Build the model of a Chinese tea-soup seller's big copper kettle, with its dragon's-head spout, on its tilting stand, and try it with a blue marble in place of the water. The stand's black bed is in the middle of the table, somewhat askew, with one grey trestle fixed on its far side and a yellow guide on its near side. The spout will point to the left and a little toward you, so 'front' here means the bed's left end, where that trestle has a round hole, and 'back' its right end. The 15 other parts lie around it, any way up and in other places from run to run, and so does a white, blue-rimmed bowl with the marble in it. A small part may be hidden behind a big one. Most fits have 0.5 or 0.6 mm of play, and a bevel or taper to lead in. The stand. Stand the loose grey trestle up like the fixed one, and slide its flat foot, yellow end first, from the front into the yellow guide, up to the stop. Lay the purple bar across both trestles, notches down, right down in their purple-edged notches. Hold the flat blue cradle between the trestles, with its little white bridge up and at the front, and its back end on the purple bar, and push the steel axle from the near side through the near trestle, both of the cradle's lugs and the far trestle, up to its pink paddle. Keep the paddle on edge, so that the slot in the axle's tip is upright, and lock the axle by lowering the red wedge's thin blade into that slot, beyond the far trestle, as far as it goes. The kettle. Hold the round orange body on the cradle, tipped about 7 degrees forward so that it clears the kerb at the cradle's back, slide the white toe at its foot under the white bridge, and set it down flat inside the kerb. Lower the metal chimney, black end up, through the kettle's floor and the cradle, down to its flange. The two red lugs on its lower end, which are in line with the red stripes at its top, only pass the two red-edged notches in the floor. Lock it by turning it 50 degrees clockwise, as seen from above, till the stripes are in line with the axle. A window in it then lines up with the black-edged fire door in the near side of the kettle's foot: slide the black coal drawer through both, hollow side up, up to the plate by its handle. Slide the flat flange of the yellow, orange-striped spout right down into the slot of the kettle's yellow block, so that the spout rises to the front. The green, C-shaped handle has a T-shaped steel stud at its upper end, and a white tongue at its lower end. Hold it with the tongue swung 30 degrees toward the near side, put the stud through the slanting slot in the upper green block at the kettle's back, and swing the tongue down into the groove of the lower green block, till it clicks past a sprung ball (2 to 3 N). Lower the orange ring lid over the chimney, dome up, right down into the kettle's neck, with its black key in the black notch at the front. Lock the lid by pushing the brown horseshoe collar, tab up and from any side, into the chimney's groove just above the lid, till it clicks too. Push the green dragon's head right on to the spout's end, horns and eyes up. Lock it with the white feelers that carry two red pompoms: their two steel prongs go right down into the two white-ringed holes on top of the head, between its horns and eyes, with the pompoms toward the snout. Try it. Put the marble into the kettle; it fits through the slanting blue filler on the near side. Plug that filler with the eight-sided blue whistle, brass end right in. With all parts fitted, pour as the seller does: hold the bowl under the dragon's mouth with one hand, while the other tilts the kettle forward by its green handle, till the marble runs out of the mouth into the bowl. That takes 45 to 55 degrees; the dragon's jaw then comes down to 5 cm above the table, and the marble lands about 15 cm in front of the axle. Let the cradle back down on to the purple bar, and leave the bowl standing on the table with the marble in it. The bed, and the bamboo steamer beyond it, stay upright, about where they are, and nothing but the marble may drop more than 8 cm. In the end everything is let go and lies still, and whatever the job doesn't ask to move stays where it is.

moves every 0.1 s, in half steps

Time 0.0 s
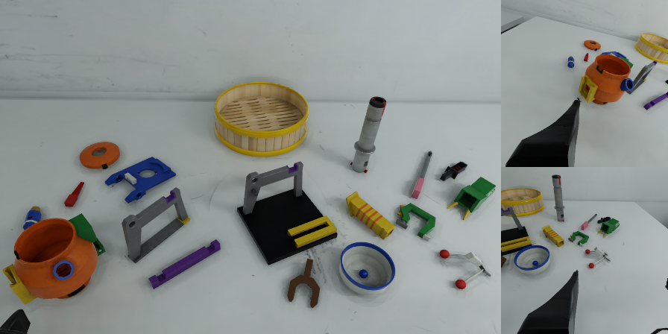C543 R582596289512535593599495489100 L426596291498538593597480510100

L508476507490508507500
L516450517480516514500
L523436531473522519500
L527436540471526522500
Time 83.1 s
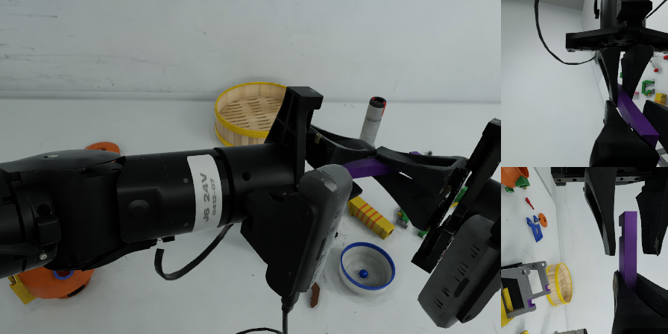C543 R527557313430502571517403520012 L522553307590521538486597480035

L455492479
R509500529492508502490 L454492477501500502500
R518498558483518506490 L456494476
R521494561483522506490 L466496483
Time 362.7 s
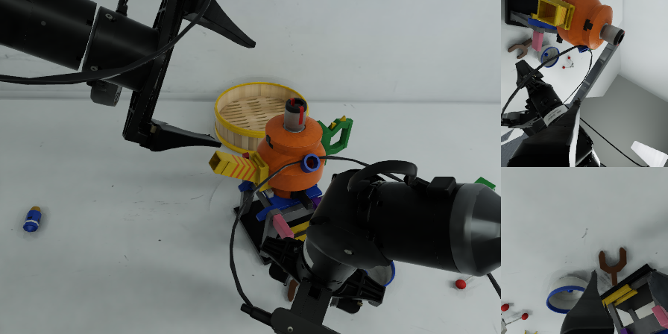C543 R519613311503596526409492540061 L493548328585548521531422554099

R497514521500474480500 L494482483479492483500
R497514517500480485500 L495484485483494488500
R500512509499486489500 L499488487490496492500
R500510504498492492500 L498488486487496491500
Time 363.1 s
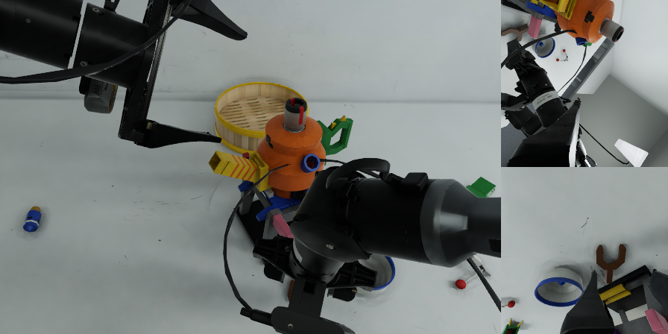C543 R518614313506596528405497531061 L492546327587544521523425562099

R500508500498496495500 L498486486483494488500
R500508500498498495500 L495482485481492487500
R501508497498498495500 L495482485483494486500
R501508497 L498488486487496491500
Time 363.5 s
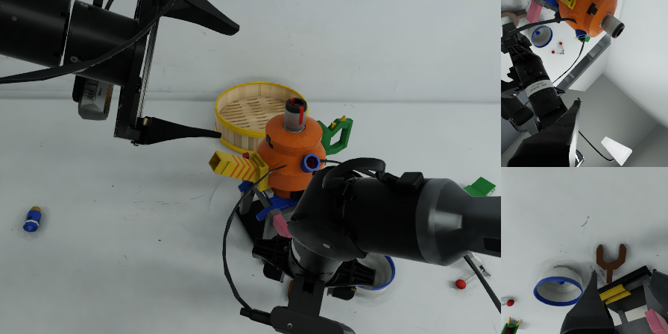C543 R518614314506596528405498530061 L492544327589541522516429568099

R502506499 L499492489493500494500
L502496490
L500496491
L501496493
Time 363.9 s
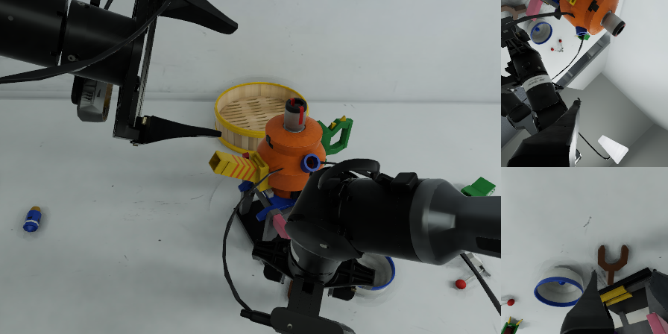C543 R519615314508596527404500530061 L492544326589540521514430570099

L501498493
L501498493
L500498496
hold
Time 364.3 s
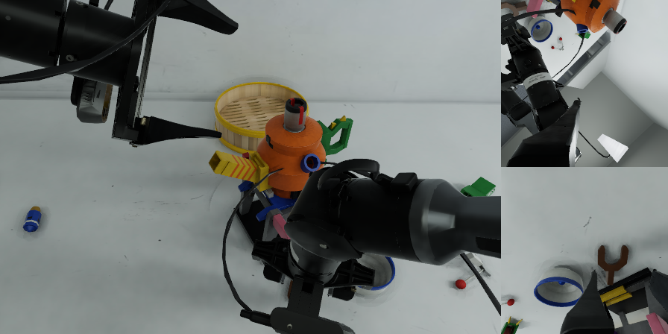C543 R519615314508596527404500529061 L492543325590540520514431571099

hold
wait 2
R501520506
R502538510
R502546514
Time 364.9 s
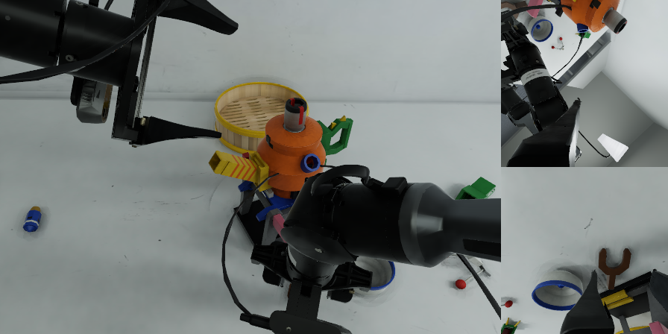C543 R519618314509596526404501528061 L492543325590540520515431571099

R502534510
R505530511
R505528511
R507528510
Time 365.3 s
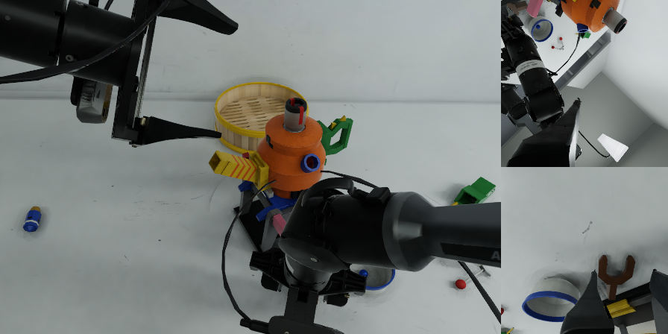C543 R518622315509596527404501527061 L492543325590540520515431571099

R507526510
R506522508
R505516506
R507516506
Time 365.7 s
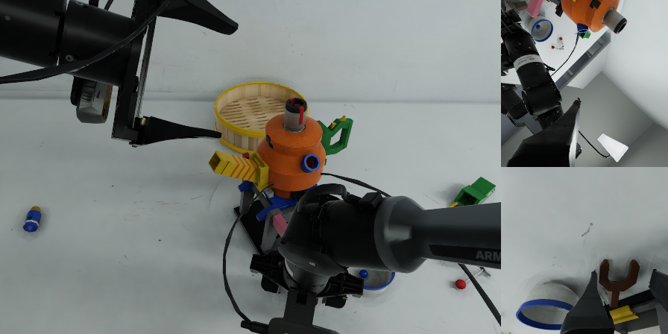C543 R519625316509596527404501527061 L492543325590540520515431571099

R508520507
R508520507
R507516506
R506510504
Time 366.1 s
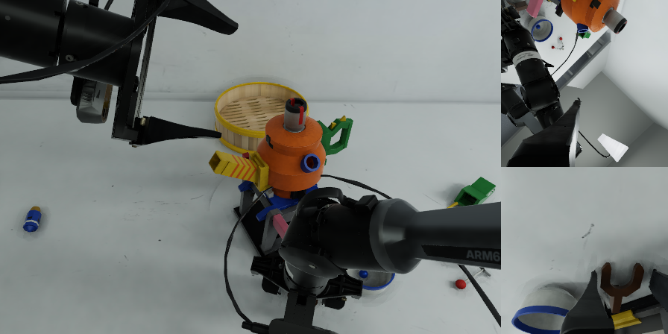C543 R519627317509596527404501527061 L492543325590540520515431571099

R505506502
R505504502
R505504502
R505504502
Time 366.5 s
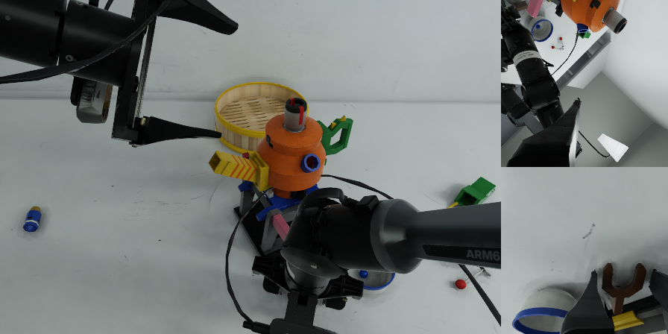C543 R519628317509596527404501528061 L492543325590540520515431571099

hold
hold
hold
hold
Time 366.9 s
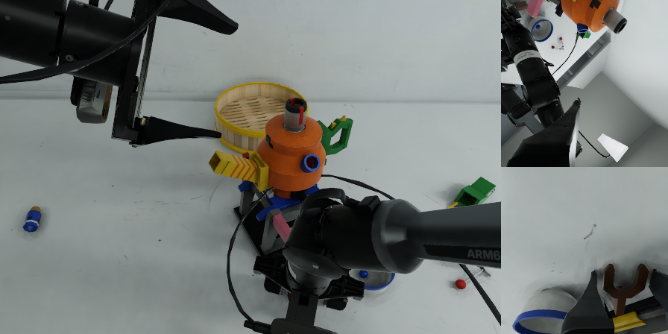C543 R520628317508596527404500529061 L492543325590540520515431571099

R500498500500500500472
R500500500500500500472
R500500500500500500486
R500498500500500500489
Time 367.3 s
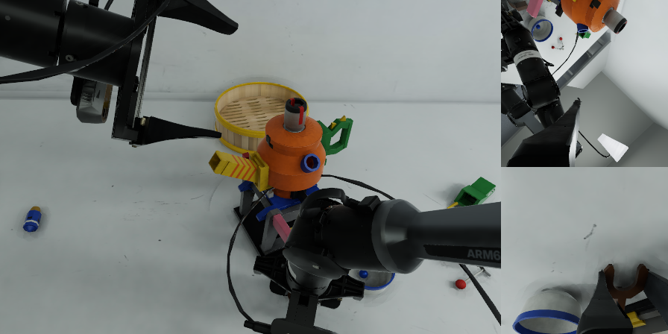C543 R520628317508596527404500529046 L492543325590540520515431571099

R500500500500500500489
R500500500500500500489
R499476498
R498452496
R496430495
R494418496
R496440495
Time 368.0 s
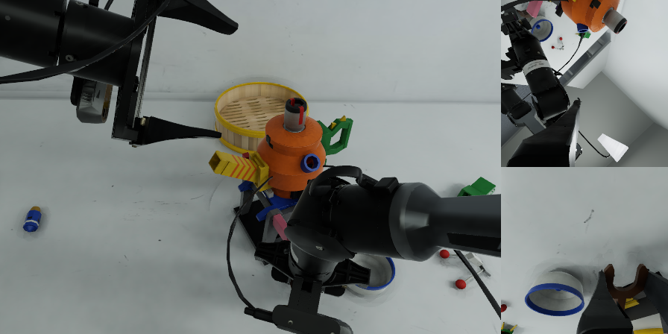C543 R520620317509596527404500529045 L492543325590540520515431571099

R496466495
R495484494
R494488496
R494488496
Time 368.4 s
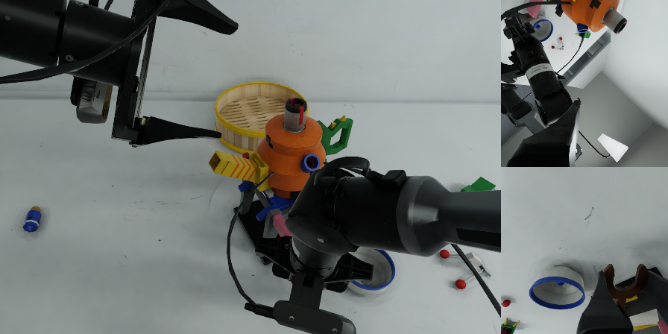C543 R520618317509596527404501530045 L492543325590540520515431571099

R494488496
R495488498
R497492497
R497496497
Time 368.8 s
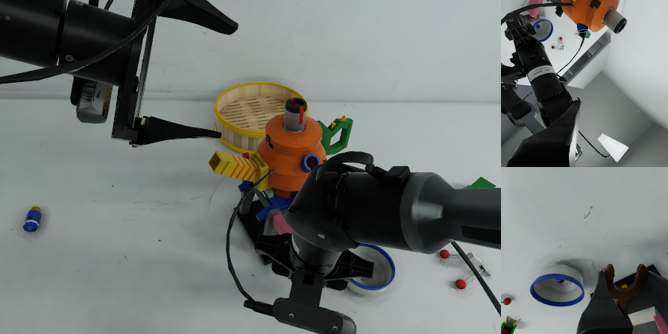C543 R520616317509596527404500530045 L492543325590540520514431571099

hold
hold
hold
hold
R501490497498510505490 L528512505500500500460
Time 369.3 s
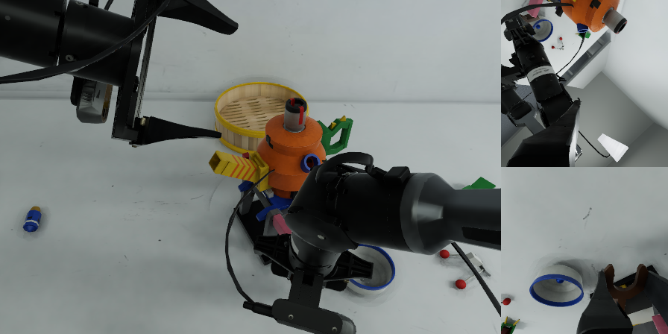C543 R519616317508596527404500529045 L492543325590540520515431571092

R503482492496522511490 L555522510500500500460
R505478491495528513490 L567528516500500500460
R507478490494536516490 L545526517500498500461
R509478491492542517490 L522518514500496500474
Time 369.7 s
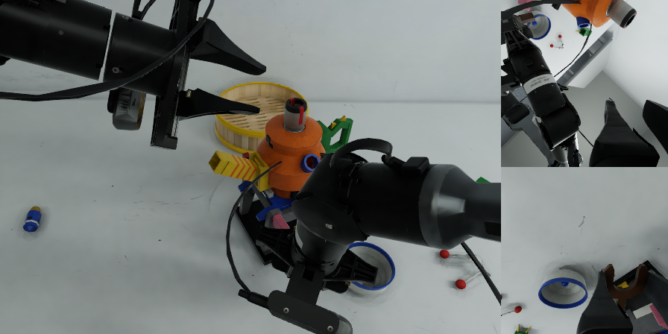C543 R519612314505597523409495542045 L500546326590539520515431570031

R511480491490548518490 L509508509500498500491
R511482491490548518490 L505508506
R509484491491550519490 L505508506
R510484493489550520490 L505508506
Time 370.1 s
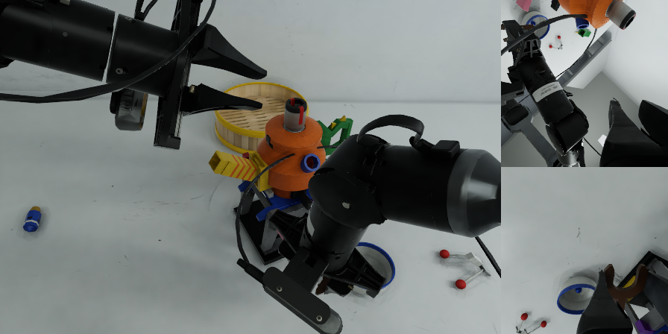C543 R520609312500598518423488563045 L500546326590539520515431571027

R508484494489550520490 L504506505
R510488493489548518490 L503502503
R507488492488548517490
R507488492486550517490
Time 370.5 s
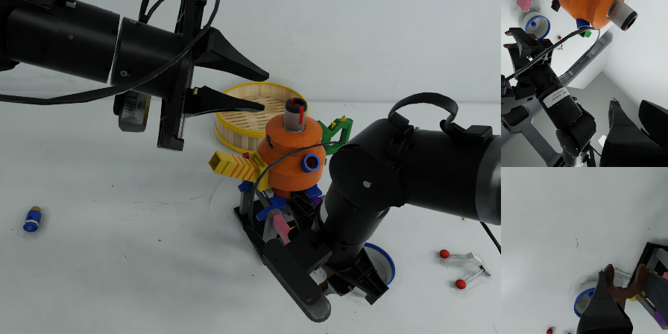C543 R521606311494599513443486581045 L501547327590539520515431571027

R507488492486550517490
R506488495487550519490
R505488496487548519490
R506490495486548517490
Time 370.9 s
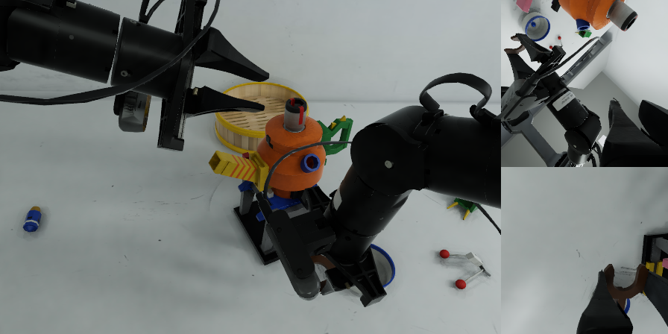C543 R521603310486599509467487594045 L501547327590540520515431571027

R506490493485548516490
R506490493483550516490
R505490496483550516490
R505490496484550518490
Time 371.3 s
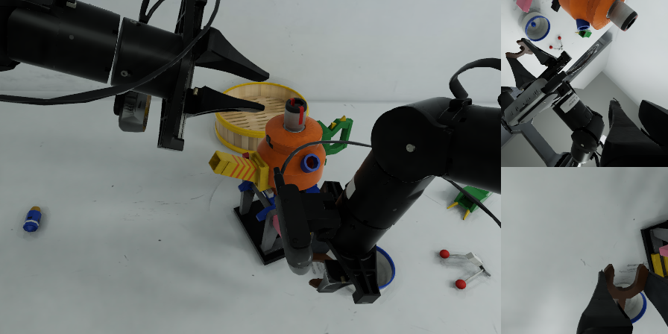C543 R520601309479597506493492599045 L501547327590540520515431571027

R505490496482548519490
R503490497481548517490
R502490499481548517490
R502488499481548517490
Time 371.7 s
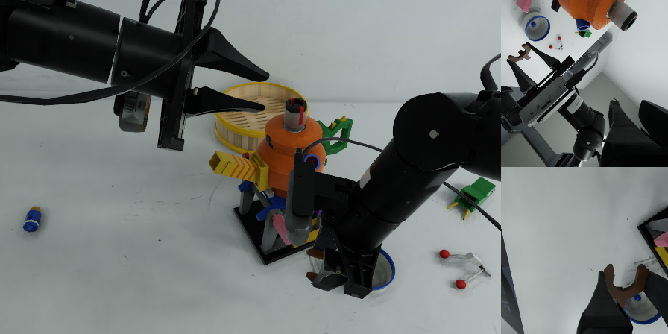C543 R520598309470595504519502598045 L501547327590540520515431571027

R502488499481548517490
R501486502481548517490
R501486502480548518490
R502486504480548518490
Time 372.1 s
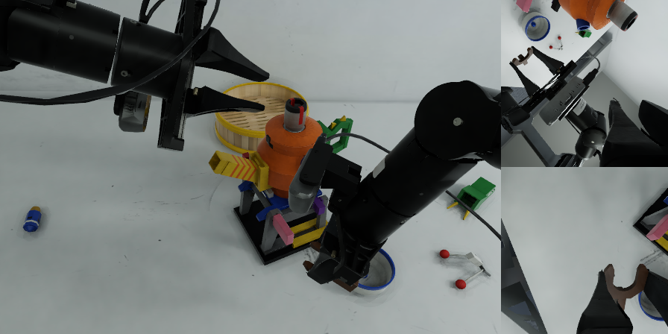C543 R519595309463593504539512591045 L501547327590540520515431571027

R502486504478546519490
R500484504478546519490
R501484506479546521490
R501482506479546521490
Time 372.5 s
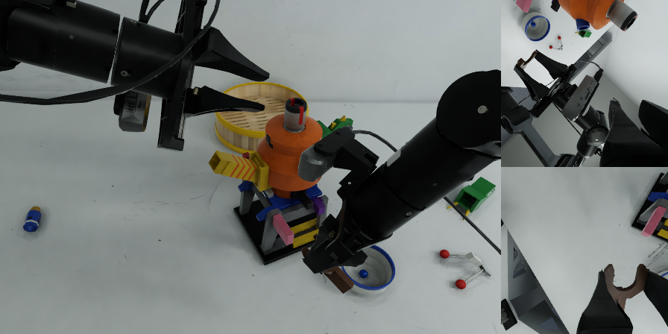C543 R519591310453588504559528575045 L501547327590539520515431571027

R502484508480544518490
R502486508481538515490
R502490508484532514490
R502490508484530514490
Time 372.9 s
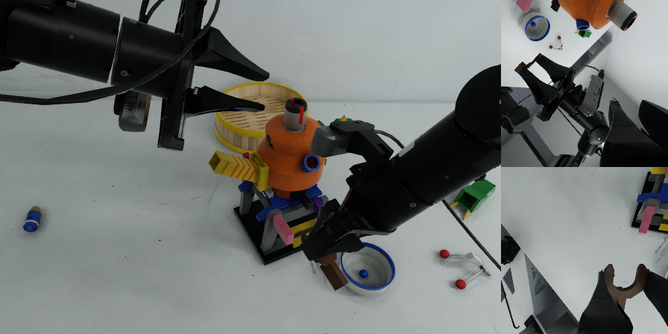C543 R518588311447585506569539562045 L501547327590539520515431571027

R503488507484530514490
R502488510484532514490
R503494507489522509490
R505500506494514505490
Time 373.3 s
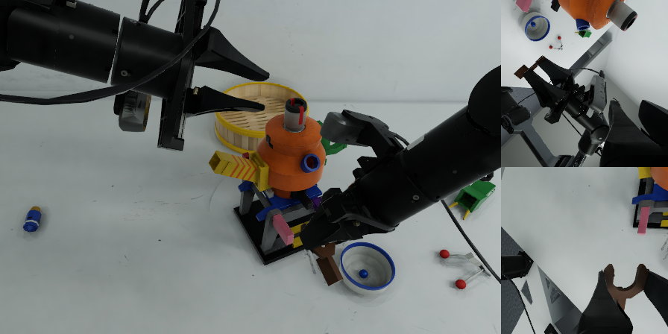C543 R518586311442581507573548548045 L501547327590539520515431571027

R507504506496508502490
R507506506498506501490
R506506504498506501490
R504504505498506501490
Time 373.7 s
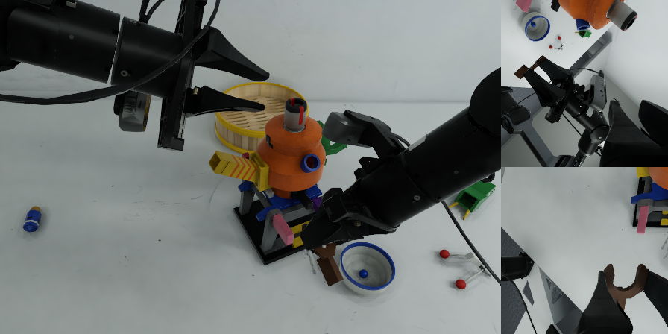C543 R518586311442581507574549547045 L501547327590539520515431571027

R504502505
R502502505
R502502504
R500500504
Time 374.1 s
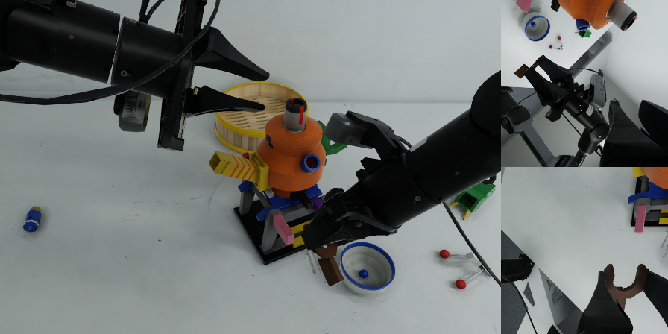C543 R518587311442581508574549545045 L501547327590539520515431571027

hold
hold
hold
R498490505493512508490
R498482510487526515490
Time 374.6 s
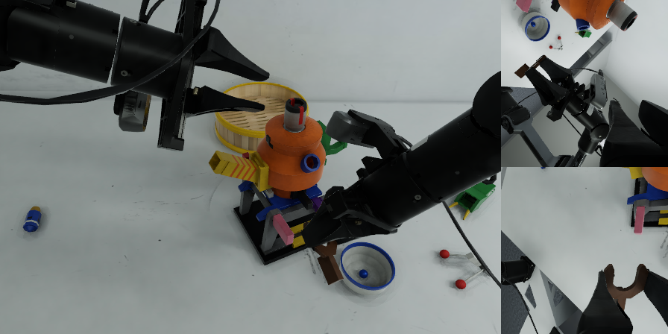C543 R518586312441580509575551542046 L501547327590539520515431571027

R497476512481534520490
R497472512479538521490
R499472512477536522490
R499474512478536523490
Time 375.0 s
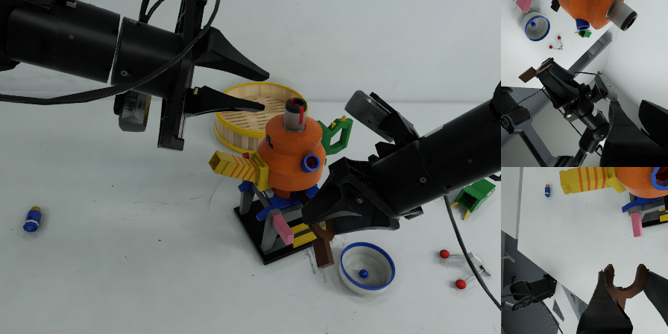C543 R518581315434574514575564519046 L501547327590539520515431571027

R500474513478536523490
R500472513476536524490
R500472515476536524490
R500472515476536524490
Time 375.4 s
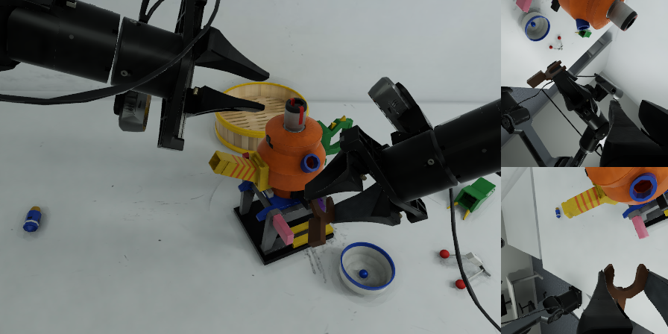C543 R518577318428567519567574495046 L501547327590539520515431571027

R501470517477534526490
R502470519477534526490
R502470519475532527490
R502470519475532527490
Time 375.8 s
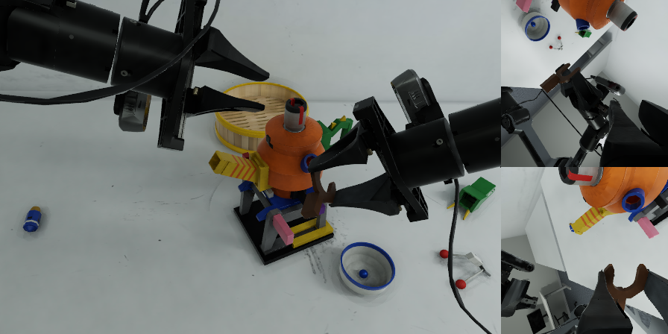C543 R519572321423559526552581472046 L501547327590539520515431571027

R502470519476532529490
R505470520476532529490
R506470522476532529490
R506470522476530529490
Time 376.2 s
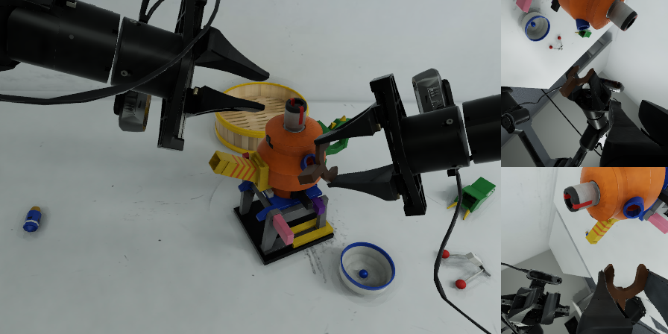C543 R519567325420550534532582453046 L501547327590539520515431571027

R504470523475530531490
R504470523475528531490
R505472524475528531490
R504472527475528531490
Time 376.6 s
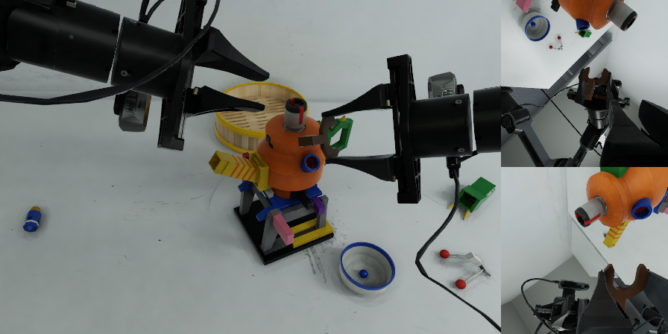C543 R520562329419541541509578438046 L501547327590539520515431571027

R495474528476528533490
R490476531476526533490
R489486520482516524490
R491498509490506511490
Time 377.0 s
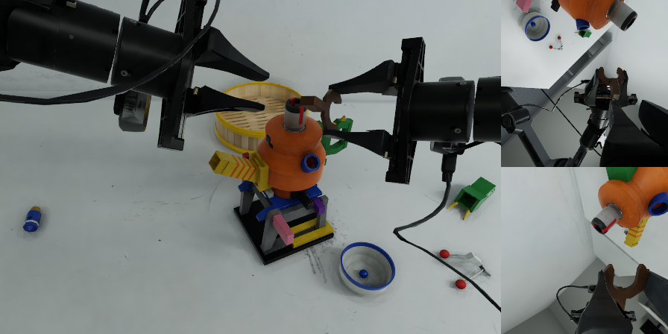C543 R521557334420533550486571431046 L501547327590539520515431571027

R489506501495500504490
R490508498
R490510498
R490510498
